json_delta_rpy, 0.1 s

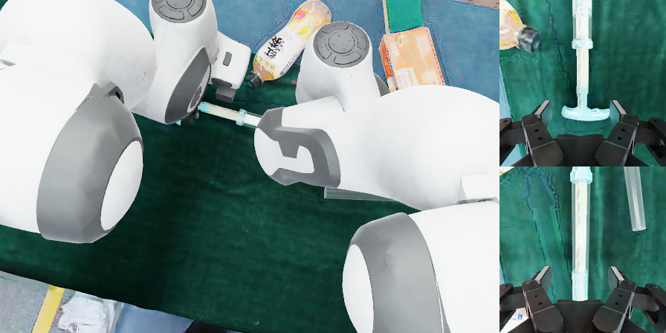R 562 -19 75, -1 0 -100, -100 4 1, 68. L 572 191 75, 0 0 -100, -100 5 0, 68. Camera 218 11 1105, 23 6 -97, 24 -97 0

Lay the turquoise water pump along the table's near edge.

{"right": {"position": {"x": 0.3, "y": 0.0, "z": -10.3}, "rotation": {"roll": 0.0, "pitch": -0.3, "yaw": 0.0}, "grip": 0.66}, "left": {"position": {"x": -0.5, "y": -0.3, "z": -10.6}, "rotation": {"roll": 0.1, "pitch": 0.1, "yaw": 0.1}, "grip": 0.60}}
